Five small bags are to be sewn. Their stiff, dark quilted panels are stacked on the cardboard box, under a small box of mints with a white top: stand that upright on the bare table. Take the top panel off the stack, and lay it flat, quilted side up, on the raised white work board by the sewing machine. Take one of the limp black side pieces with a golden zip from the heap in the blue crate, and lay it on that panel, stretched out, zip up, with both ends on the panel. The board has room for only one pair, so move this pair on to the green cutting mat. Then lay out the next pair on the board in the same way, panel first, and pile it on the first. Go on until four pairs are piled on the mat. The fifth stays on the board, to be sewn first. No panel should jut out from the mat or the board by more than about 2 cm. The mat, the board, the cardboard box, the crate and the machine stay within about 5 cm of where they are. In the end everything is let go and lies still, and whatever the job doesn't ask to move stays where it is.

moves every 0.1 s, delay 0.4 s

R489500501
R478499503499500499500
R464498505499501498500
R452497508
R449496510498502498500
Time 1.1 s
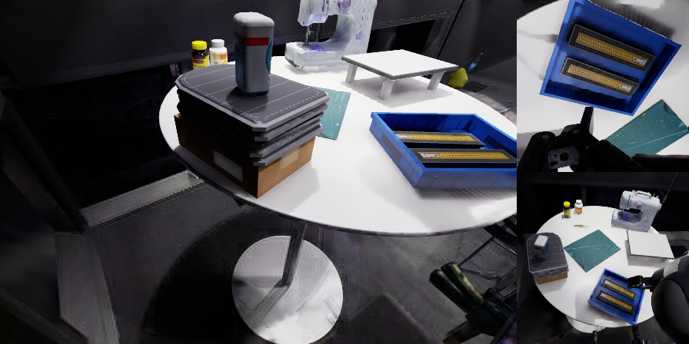C539 R606508337470594517412480456088e672426218

R448496511497502498500
R447496511497502498500
R446496512497502499500
R445496511497502499500
R444497511496502498500
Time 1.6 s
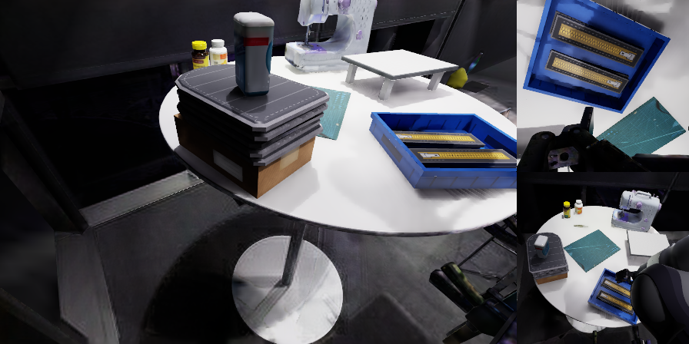C539 R595508337473595517412483456088e669422224

R444496510496502498500
R443496510496502498500
R443497508496502498500
R444497507496502498500
R445497506496502497500
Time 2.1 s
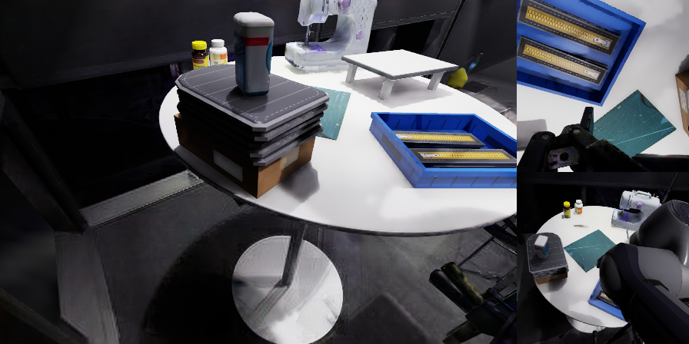C539 R577507340477596516411485458088e660416235

R445497505496503497500
R447496505495503496500
R448496505495502495500
R448496505496502494500
R449496505496502494500
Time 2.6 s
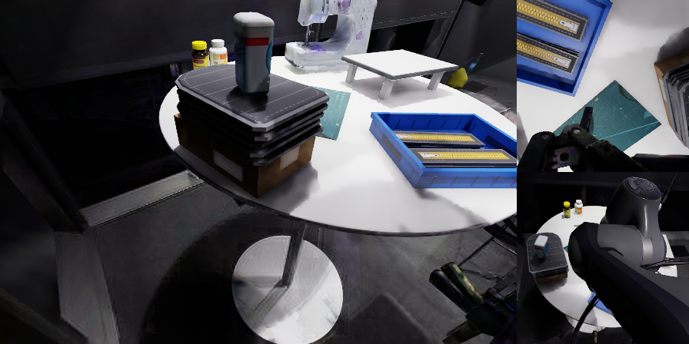C539 R558507341479597514410486459088e649413246

R448497504496503494500
R448497504496503494500
R449497504496503494500
R448497503496503493500
R448496502496503493500
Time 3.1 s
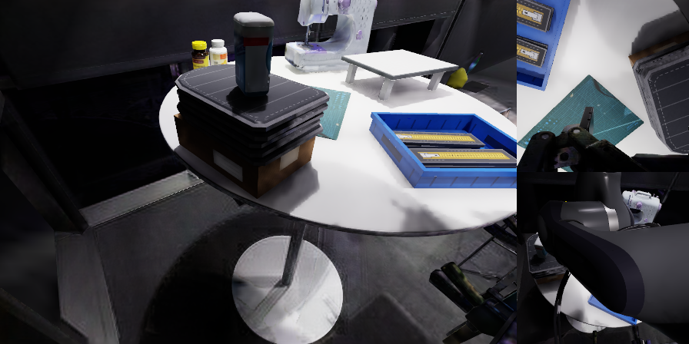C539 R540506341483598510409488461088e638413257

R448496502496503493500
R451496502496503493500
R457497503496503493500
R463497503496503494500
R469497504497502495500
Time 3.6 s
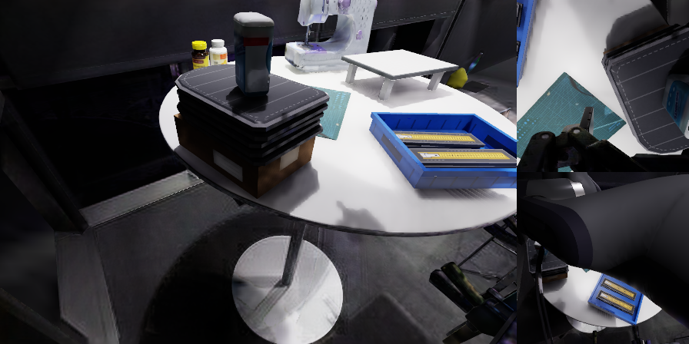C539 R524505341489599507407492464088e627416268

R475497504498502495500
R482496503499502496500
R486496502499502496500
R488496501499502497500
R489496501499502497500
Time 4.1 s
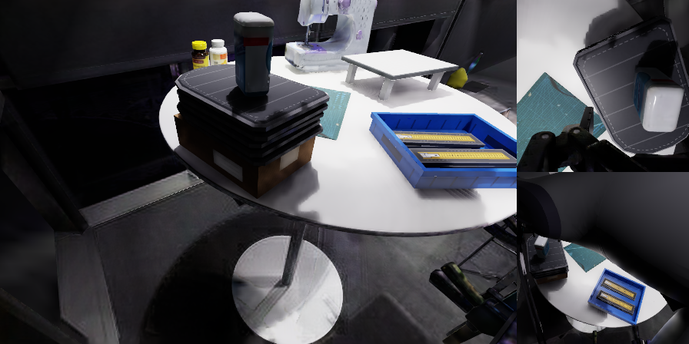C539 R509505340494600502406495466088e615422277

R489496501499502497500
R489497501500501496500
R489497501500501497500
R492498501500501497500
R495498501
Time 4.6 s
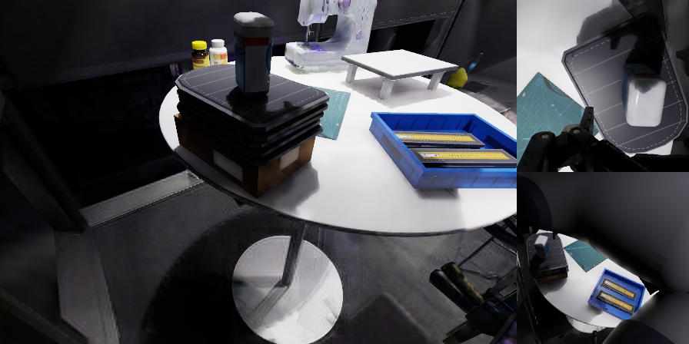C539 R504505340497600500406497467088e610426281

R498497501
R499497501
R500496501
R500497501
hold
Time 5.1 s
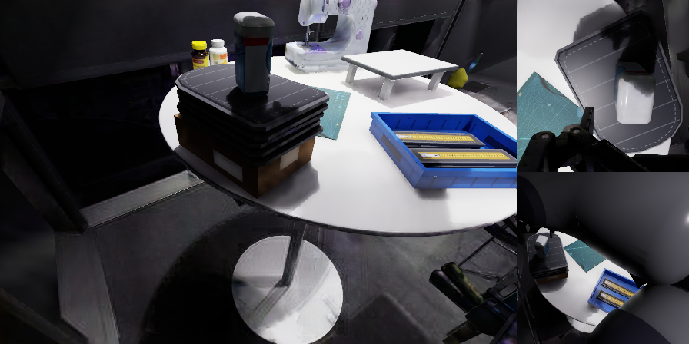C539 R501505340498600499406498467088e607428282

hold
hold
hold
hold
hold
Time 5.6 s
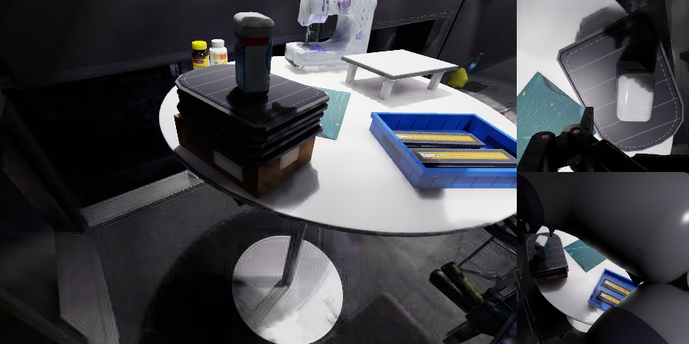C539 R501504340500600500405500468088e606429283

hold
R500511499
R499522499
R499533499
R499541500
R500532501
R501529501
R501524501
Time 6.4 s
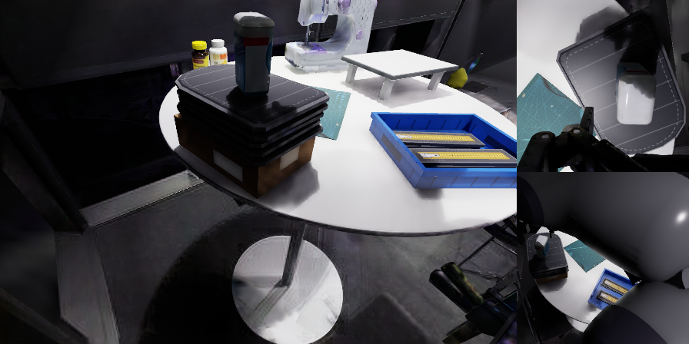C539 R500506340501600499405501468088e605430283

R501518501
R502511501502500502460
R502506501502500502460
R502503501502500502460
R502502501501500501460
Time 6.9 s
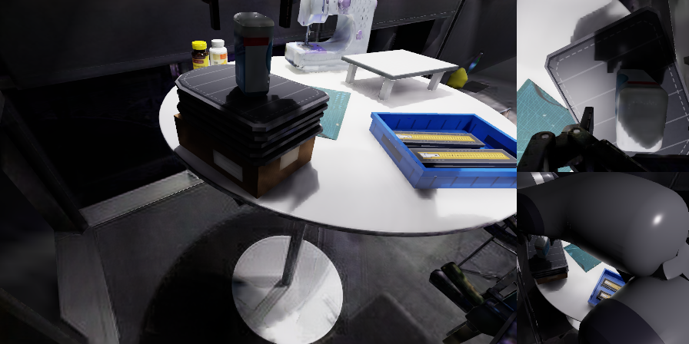C539 R500518339502600498405501467088e603432285

R502502501501500501460
R503501500501500501460
R503500500501500501460
R503500500501500501460
R503500500500500500460
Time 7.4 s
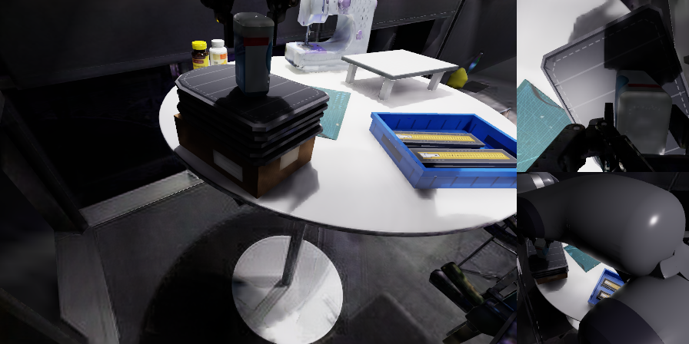C539 R500520340501600499405501467049e603432285

R502500500500500500460
hold
hold
hold
hold
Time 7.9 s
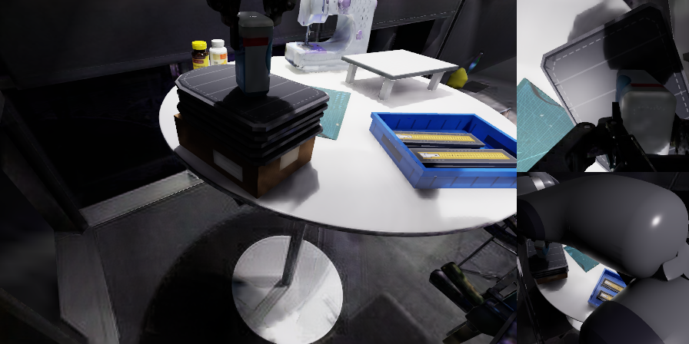C539 R500520340500600500405500467040e604431284

R500492499
R500484499
R500478499
R500473498
R499477498
R498482498
R497489498
R497492498
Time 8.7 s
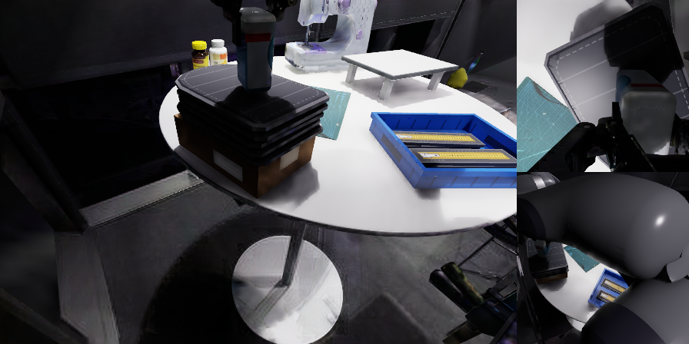C539 R501518340500600501405500468040e605430284

R497493499
R497493499
R496494499
R496496499
R496499499
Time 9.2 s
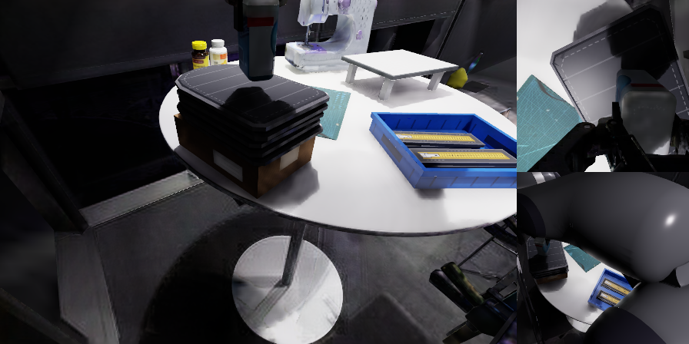C539 R501515340500600501405500468040e606429283

R496502500
R497503501
R498503501
R499502500
hold
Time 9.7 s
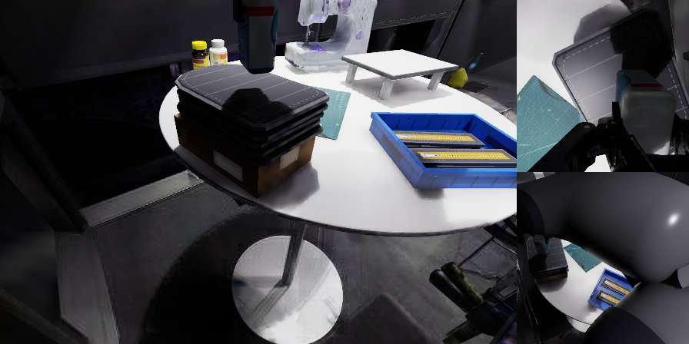C539 R501512340500600500405500468040e605429283

hold
hold
hold
hold
hold
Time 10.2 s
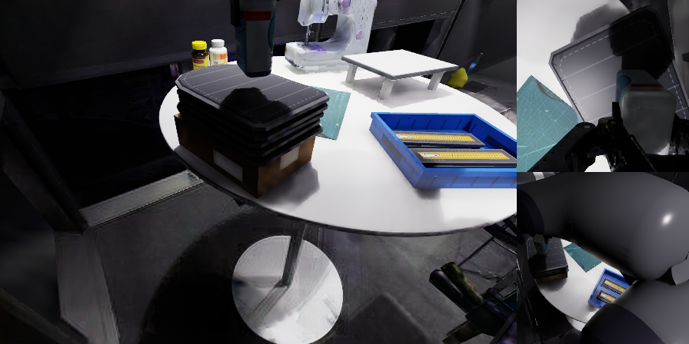C539 R500513340500600500405500468040e605430283

R512497499500502500490
R522495499500505500490
R537493499500508500490
R550492499500511500490
R554492498501513500490
R557496498502515500490
R558500497502516501490
R557504497502516501490
R557510498502518501490
R557514499503519501490
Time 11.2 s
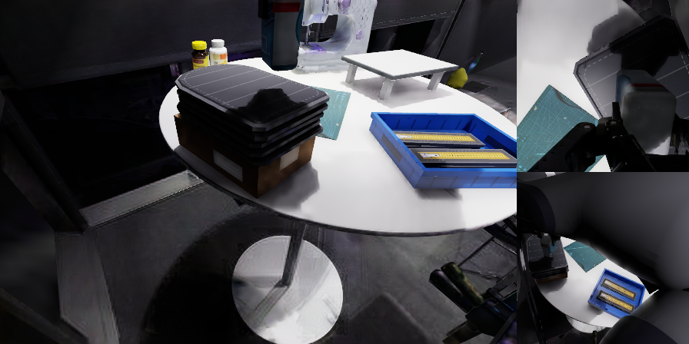C539 R509511340501600498404500473040e610426281

R554516499503519501490
R552521500503519502490
R549525500503519502490
R546531502503520502490
R542535502502521501490
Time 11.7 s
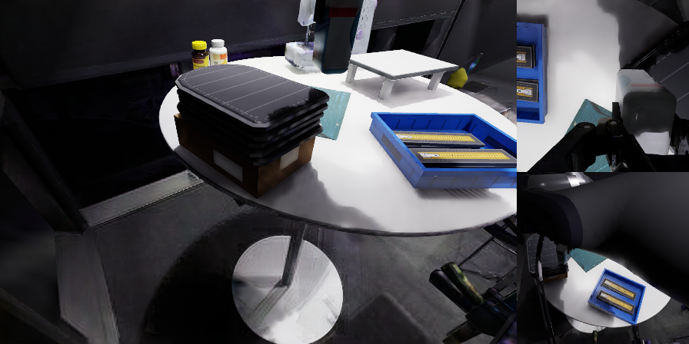C539 R528513341502600498400502492040e621419274

R532528501502517501490
R527531502502517501490
R524534503503517501490
R523538504503518501490
R521543505502518501490
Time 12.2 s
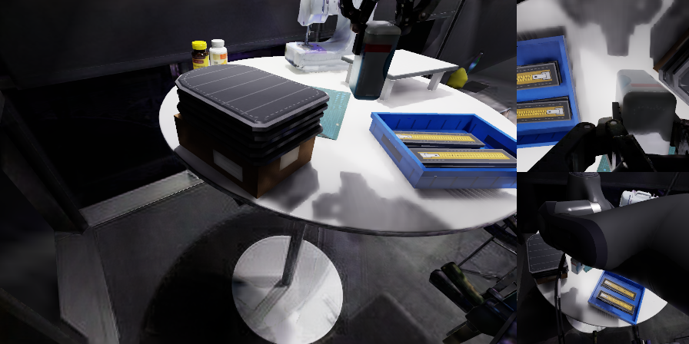C539 R544523343501600498401502513040e627416270

R516544506502517501490
R512542506502516501490
R508532504502513501490
R505526503502509501490
R504521502502507501490
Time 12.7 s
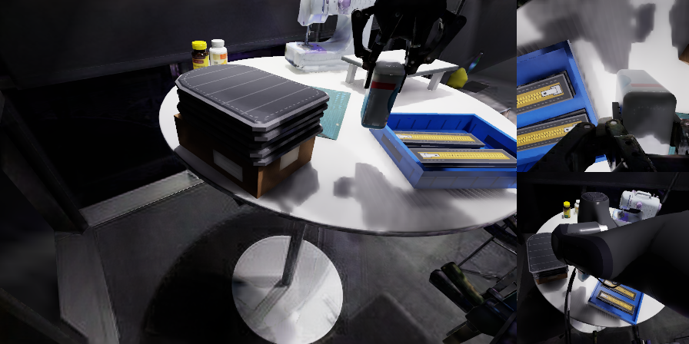C539 R551535344501600498405502530040e627416271

R503519502502505501490
R503517501501505501490
R503516501501504501490
R503514501501504501490
R503513501502504501490
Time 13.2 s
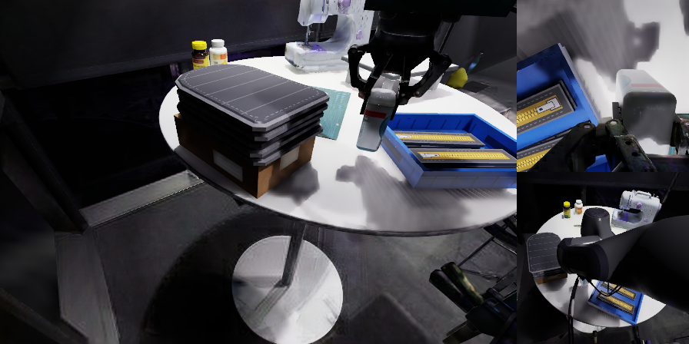C539 R553546346501600499408501540040e624418275

R503513501502503501490
R503513500502503501490
R503510500502503501490
R503507500502503501490
R503505500502503500490
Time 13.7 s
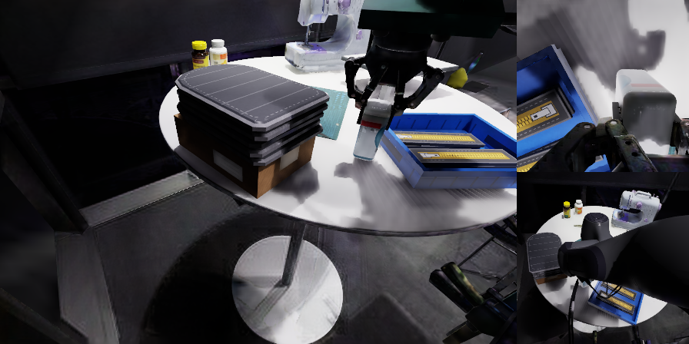C539 R553551346501600498409501541040e623419277

R503503500502503500490
R503503500502503500490
R503503500
R503502499
R503500500
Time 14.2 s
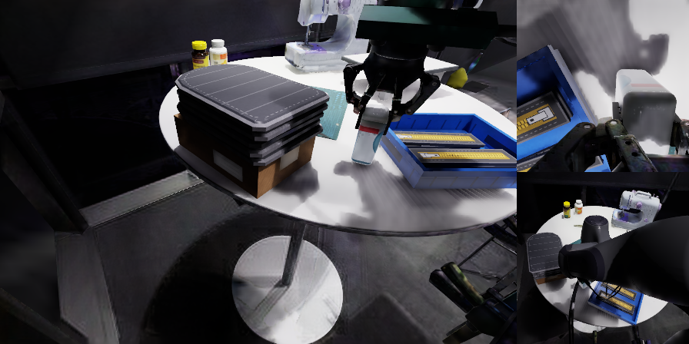C539 R553553346501600499409501542040e622420278

R502500500
R502500499
R502500499
R502500499
R502500499
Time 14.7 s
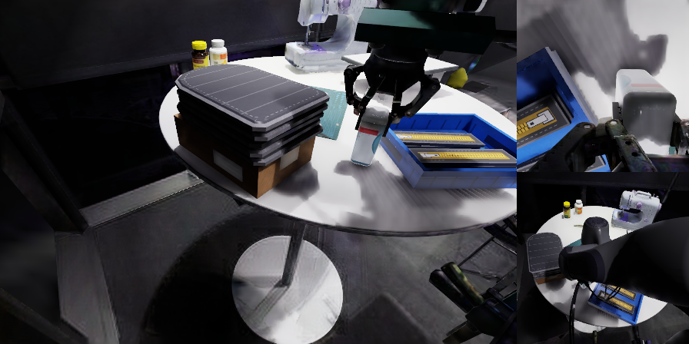C539 R553553346500600500410500544040e622420278

R502500499
hold
R501500499499500500526
R501500499499500500526
R501500499499500500526
R500499500499500500518
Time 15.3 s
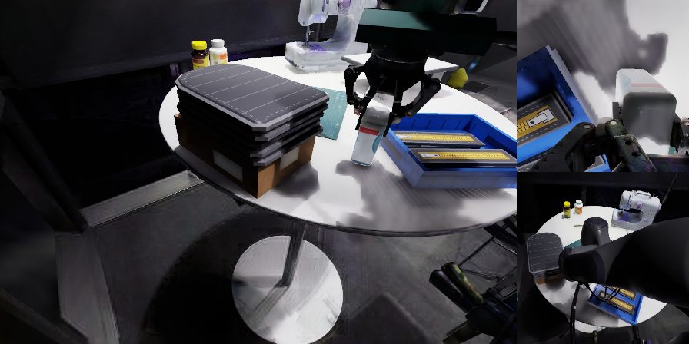C539 R554553346500600501410500544040e622419278

R499498501499500501509
R498498501
R498498500
R497498500
R497498499
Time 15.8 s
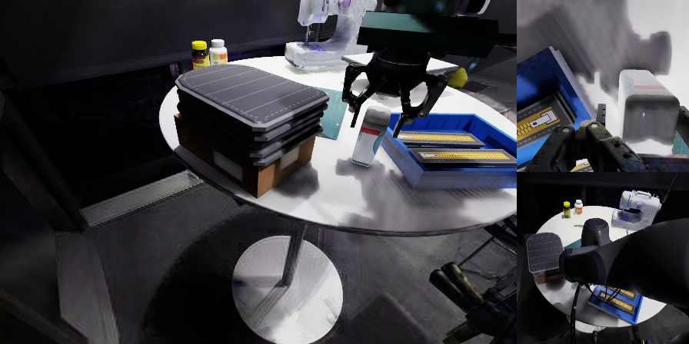C539 R554554346501600500410501544066e622419278

R497499499
R498499500
hold
R500489501
R500478500
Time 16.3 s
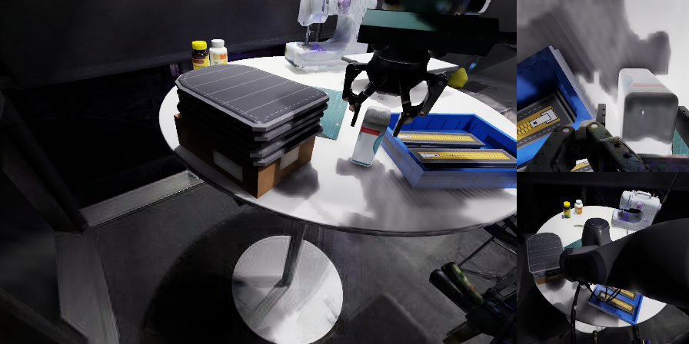C539 R554554346500600500410500545066e622419278

R499466500499503499500
R499457499498506499500
R499464499496513499500
R499474500494520498500
R498485501493524498500
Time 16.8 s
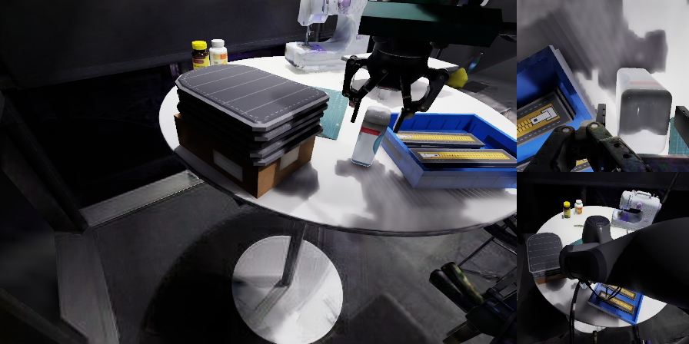C539 R554551346500600499410500544066e623419277

R497493502492526497500
R495496503491527497500
R493498505491528497500
R491499506491528496519
R490501507491528496519
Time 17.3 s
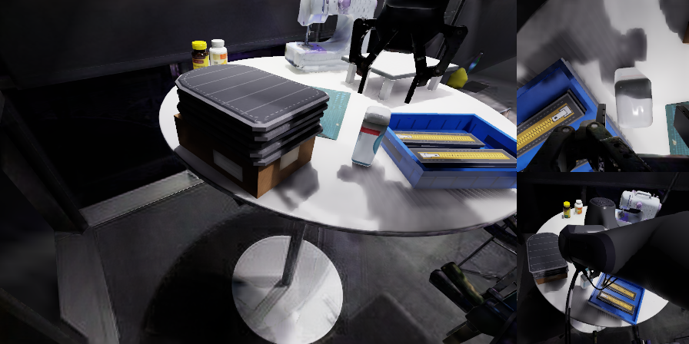C539 R553538345500600492418504558066e627417273

R488501507491528496516
R487502508491528496506
R486502508490528496500
R486503509490528496500
R484504510490528495500
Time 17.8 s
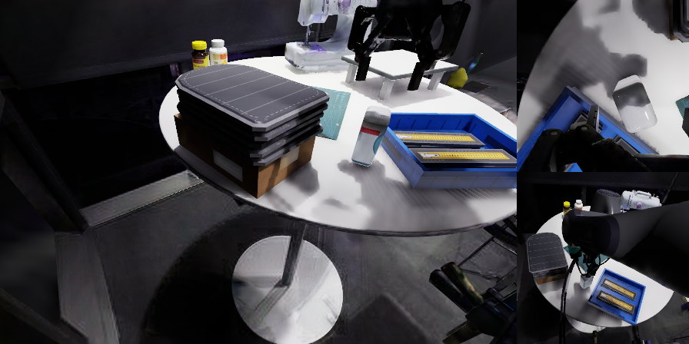C539 R551534344497598481440513579082e626418276

R483504510490528495500
R481505511490528495500
R479506511490528495500
R478507512490528495500
R477508512490528495500
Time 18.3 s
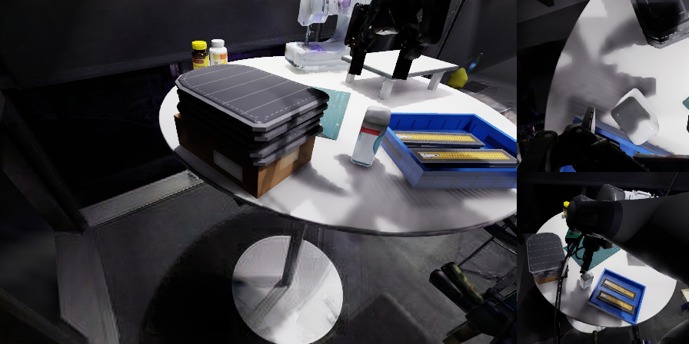C539 R546532345491595471468525591085e623420280

R475509513490528495500
R473510514490528495500
R471512515490528494500
R469513516490528494500
R468514516490527494500
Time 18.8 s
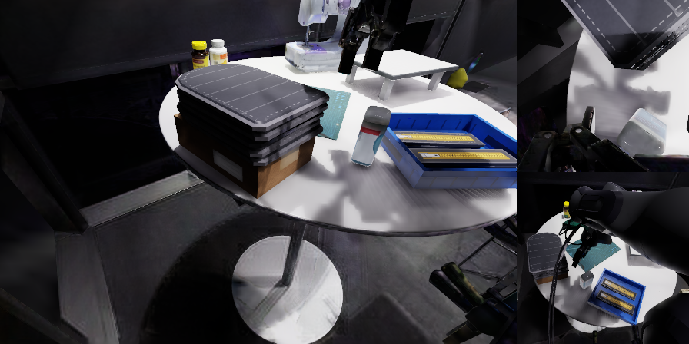C539 R538531346482591463498537593085e620423285

R467515516490526495500
R466516517491524495500
R465517517492523494500
R473517514495518495500
R474517514496516495500
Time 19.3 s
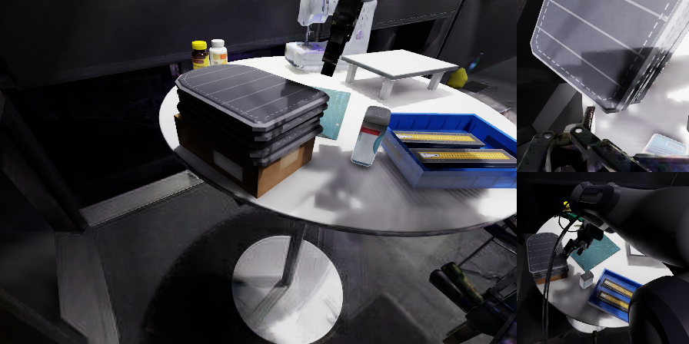C539 R528532350472587459526548584085e616427290

R476517514496515495500
R477517515497515495500
R479517514498513495500
R482517513498512496500
R486516511499510496500
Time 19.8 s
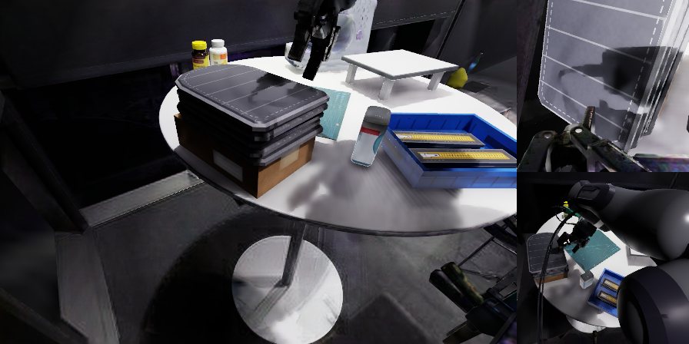C539 R518533352465583457543555572085e612431294

R488516511499509496500e483512501
R488515511499509496500e482512499
R487516511499509496500
R487516509499509495500
R491515508499508495500
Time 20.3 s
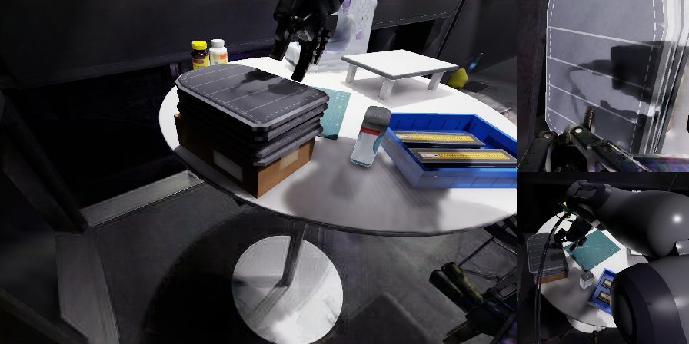C539 R513534354462582457550557565085e609434296

R495514508500506495500
R497514508500505496500
R498513508501505496500
R498513508501505496500
R498514507501505496500
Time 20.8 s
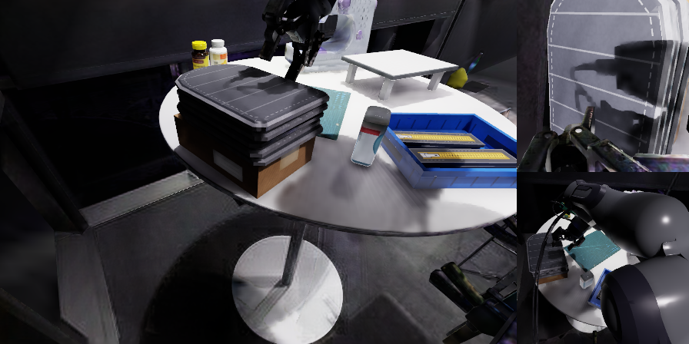C539 R509535355459581458554558561085e606436296

R498513506501504496500
R498510504501502497500
R498505503
R500501503
R501499502
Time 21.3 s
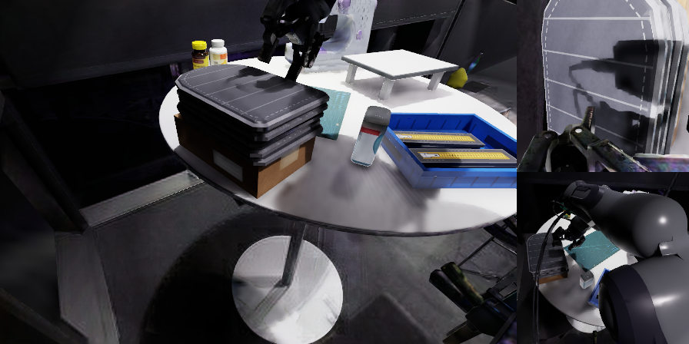C539 R509536356460582459557557559085e606436296

R503498501
R503499500
R503499499
R503499498
R502499498
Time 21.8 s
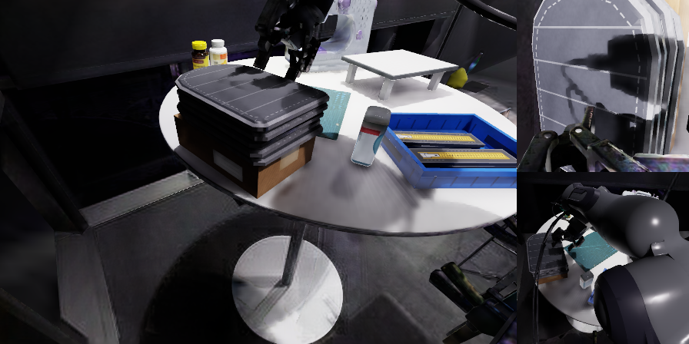C539 R508538357460583460559556558085e604438296

R502499498
R501499498
R501498498
R501498498
R501498498
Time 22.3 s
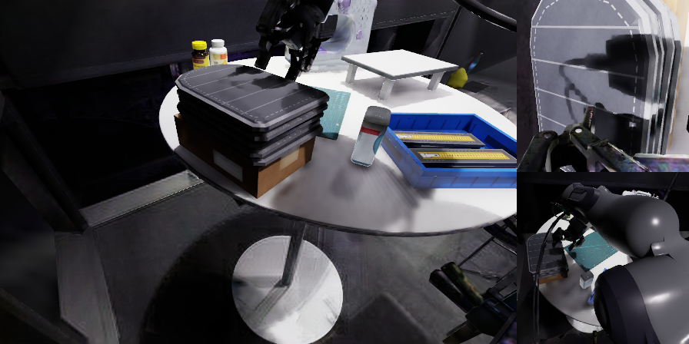C539 R508538358461583461559555559085e604438296

R501498498
R501498498
R501499498
R501499498
R501500498
R502500499
R502500499
R502500499
R501506497
R499513495
R498517495
R497520498
R496516502
R495513505
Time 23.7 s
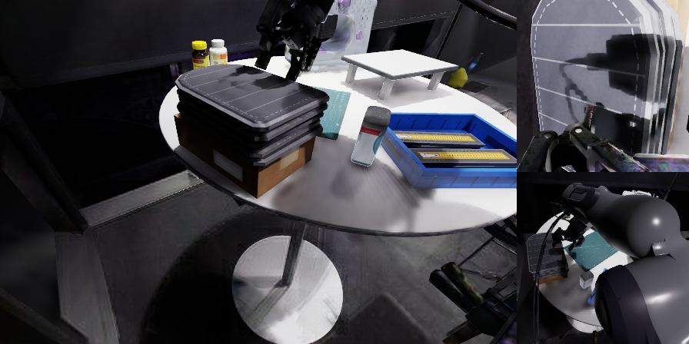C539 R509539357461583460559556559085e604438296

R494509507502500502500
R494507507502500502500
R493507507502500503500
R494507507502500503500
R499507511e494506501
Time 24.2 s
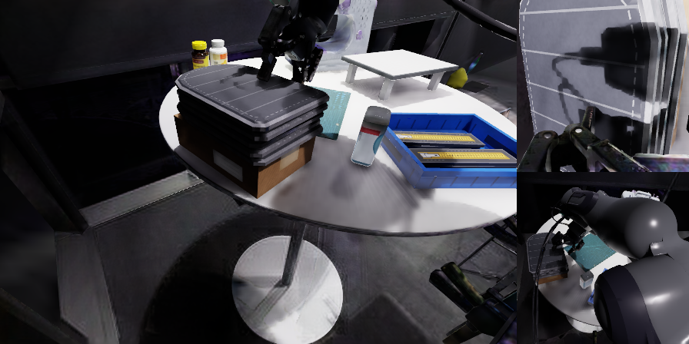C539 R510542354463583459560556558085e604438296

R505505515e495506502
R511505519
R514505519
R512505516
R510505513
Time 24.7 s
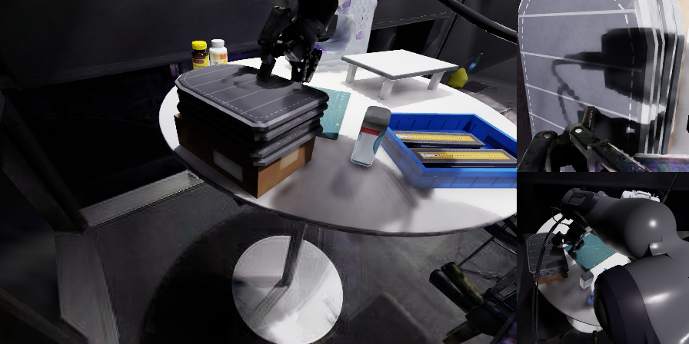C539 R509543356461583460559556558085e604438296

R509505511
R509504510
R509504510
R508504509e493507501
R506504507e492507501
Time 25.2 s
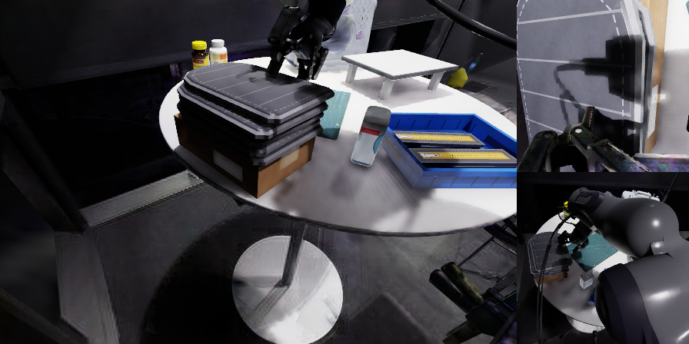C539 R513543361460583461559556558085e604438297

R503504505
R499502501
R496500498
R497500498
R497500498
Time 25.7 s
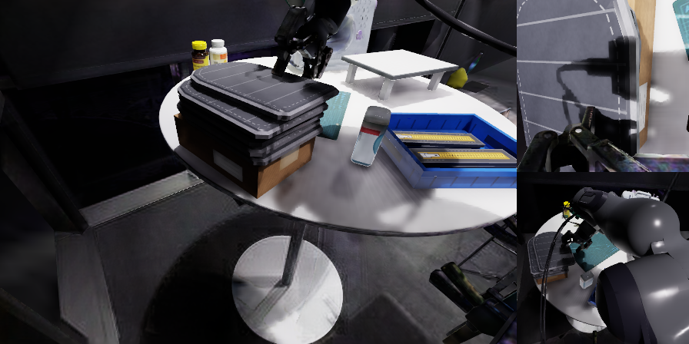C539 R516543363459583461559556558085e604439298

R497501499
R497501499
R497501499
R498501499
R498501499
